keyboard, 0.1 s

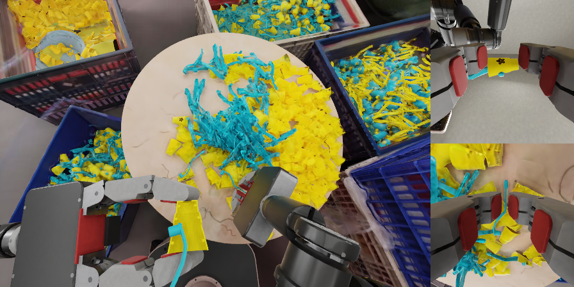R 134 630 39, 0 98 18, -52 15 -84, 20. L -6 264 -25, 92 -39 10, -10 0 99, 51. Camera 668, 8 96 28, 100 -9 0

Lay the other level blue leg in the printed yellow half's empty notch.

R> a1 r1 w1 x1 L> x1
